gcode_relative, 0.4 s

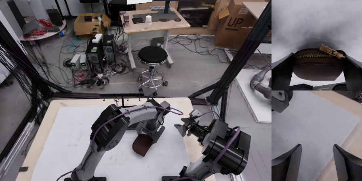R 295 -263 60, 76 62 -20, 63 -77 -1, 55. L 220 -68 24, -5 3 -100, -59 -81 1, 78. Camera -92 -13 809, 65 0 -76, -1 -100 -1

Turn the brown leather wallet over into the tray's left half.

T1 G91 G1 X-3.5 Y29.5 Z-8.2 A-0.3 B0.4 C5.5 S55.9
T2 G91 G1 X14.8 Y-9.9 Z33.7 A-7.7 B-7.3 C-1.1 S38.4
